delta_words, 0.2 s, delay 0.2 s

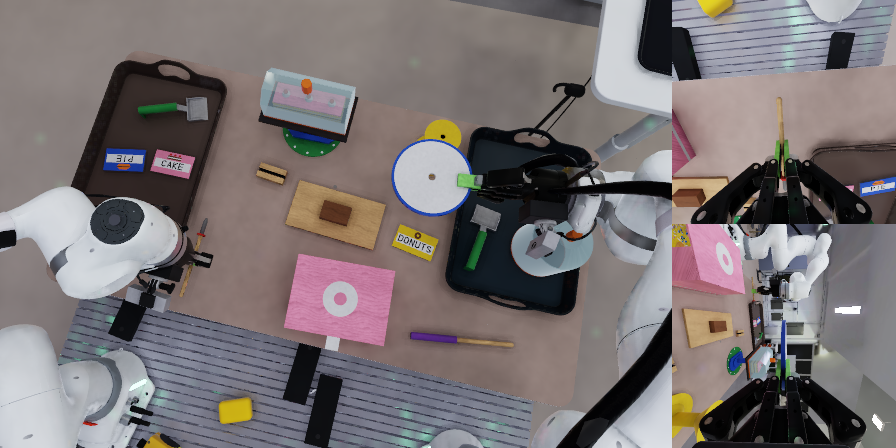R 221 764 248, -99 2 13, -2 -100 0, 8. L -307 973 143, 0 100 0, -97 0 25, 7. Camera 1048, 0 98 22, 100 0 0

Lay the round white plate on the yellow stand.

R right 21 down 13 away 52 ccw 1 close 8 L close 7
